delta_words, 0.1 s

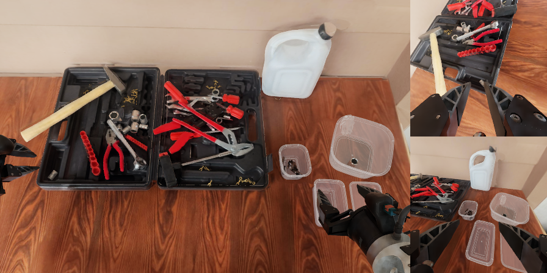R 278 658 215, -13 57 81, 99 0 16, 80. L -388 682 298, 40 87 30, 31 18 -93, 26. Camera 788, 0 88 47, 100 0 0

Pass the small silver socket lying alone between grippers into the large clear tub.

L right 6 down 8 tipnear 3 cw 11 tipleft 8 close 1
